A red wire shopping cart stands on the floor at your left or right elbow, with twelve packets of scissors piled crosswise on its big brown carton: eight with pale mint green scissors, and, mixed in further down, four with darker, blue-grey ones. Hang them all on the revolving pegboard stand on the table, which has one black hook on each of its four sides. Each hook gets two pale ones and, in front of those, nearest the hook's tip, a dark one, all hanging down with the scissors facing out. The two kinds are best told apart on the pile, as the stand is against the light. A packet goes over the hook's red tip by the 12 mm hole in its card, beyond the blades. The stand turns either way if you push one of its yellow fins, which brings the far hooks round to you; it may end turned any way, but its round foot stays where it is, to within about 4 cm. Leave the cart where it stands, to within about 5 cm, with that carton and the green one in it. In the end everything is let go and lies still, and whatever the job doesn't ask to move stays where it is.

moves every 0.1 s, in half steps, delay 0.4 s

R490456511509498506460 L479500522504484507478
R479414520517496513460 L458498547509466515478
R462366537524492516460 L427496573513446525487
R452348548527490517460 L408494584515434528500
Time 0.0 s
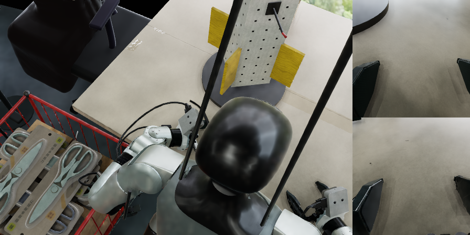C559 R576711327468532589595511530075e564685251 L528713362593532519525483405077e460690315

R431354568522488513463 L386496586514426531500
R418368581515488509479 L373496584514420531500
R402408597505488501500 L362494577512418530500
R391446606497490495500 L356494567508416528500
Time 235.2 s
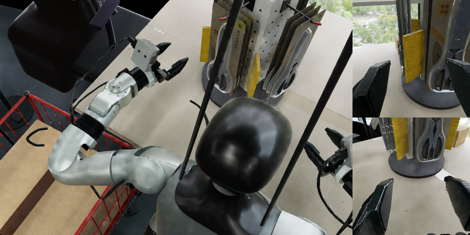C559 R575674343459518589591501541059e582681264 L502662395574501568568499426059e444665323

hold
hold
hold
hold
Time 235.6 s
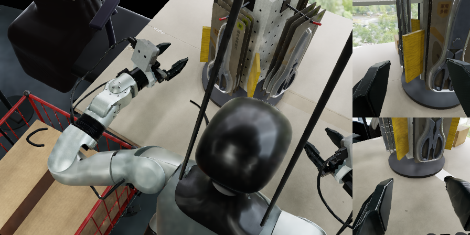C559 R575674343459518589591501541059e582681264 L502662395574501567567499426059e444665323

hold
hold
hold
hold
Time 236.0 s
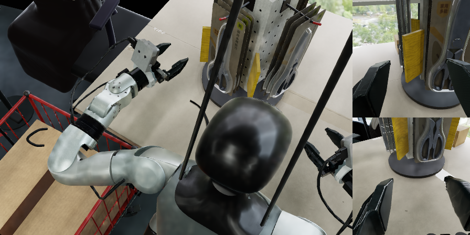C559 R575674343459518589591501541059e582681264 L502662395574501567567499426059e444665323

done
